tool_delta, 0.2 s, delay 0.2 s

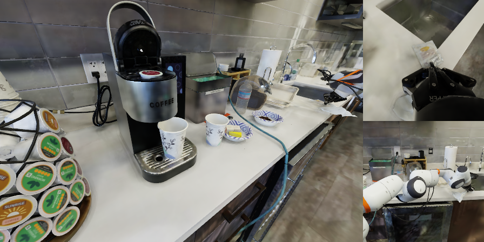R 1024 361 939, 15 80 58, 96 2 -27, 0. Camera 379, 2 50 87, 100 -3 0

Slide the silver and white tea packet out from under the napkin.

R511514468500498500540
